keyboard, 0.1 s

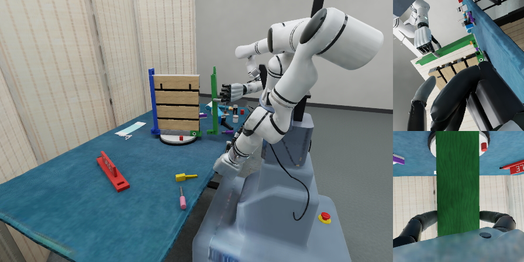R 96 260 1007, -93 34 15, -19 -7 -98, 59, tips -4 85 134, -14 134 153, -15 87 76, -34 79 72, -51 80 66. L 103 383 675, -5 -5 100, -38 93 3, 73, tips 5 78 138, 19 142 151, 21 87 84, 37 78 73, 54 80 67. Camera 486, 0 40 92, 100 1 0

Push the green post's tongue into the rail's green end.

R> a5 f1 s1 i1 q1 j1 x46 L> z5
